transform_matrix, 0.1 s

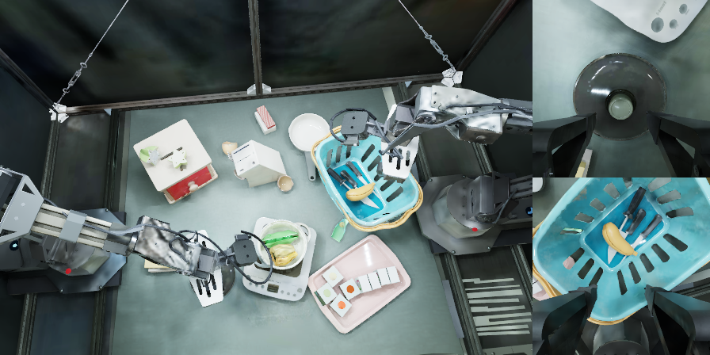R 80 -251 203, 1 0 -100, 94 -35 1, 44. L -92 159 59, 0 -1 -100, -98 -22 0, 47. Camera -202 22 878, 38 -2 -93, -9 -100 -2
right matrix: 0.351 0.936 0.012 0.080 0.936 -0.351 0.005 -0.251 0.009 0.010 -1.000 0.203; gripper: 0.044
left matrix: 0.220 -0.975 0.000 -0.092 -0.975 -0.220 -0.011 0.159 0.011 0.002 -1.000 0.059; gripper: 0.047

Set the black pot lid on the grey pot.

right matrix: 0.350 0.937 0.012 0.080 0.937 -0.350 0.004 -0.251 0.008 0.009 -1.000 0.203; gripper: 0.045
left matrix: 0.220 -0.975 0.004 -0.090 -0.975 -0.220 0.011 0.164 -0.010 -0.006 -1.000 0.050; gripper: 0.045
